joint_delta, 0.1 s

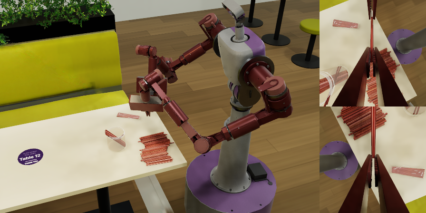R joints 156 -81 -114 -96 51 121 -24, 479 -102 114, 11 33 -94, 95 -32 1, 3. L joints 15 95 -46 -77 -70 102 43, 517 11 152, -16 -48 -87, -95 32 0, 3. Base. Camera 821 1532 1255, -19 -80 -56, -97 23 0

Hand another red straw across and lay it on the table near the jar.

R498497498501501501500498 L500500500500500500500497 B500500500
